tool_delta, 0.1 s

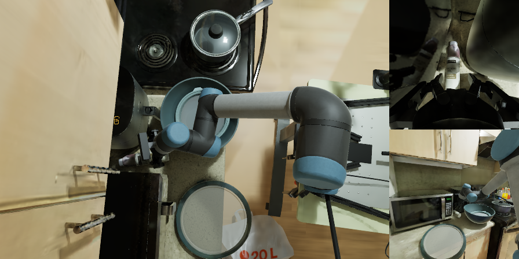R -170 1237 111, -39 91 -12, -20 4 98, 68. Camera 1325, 0 99 16, 100 0 0

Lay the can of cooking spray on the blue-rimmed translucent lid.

R497499504499499500501
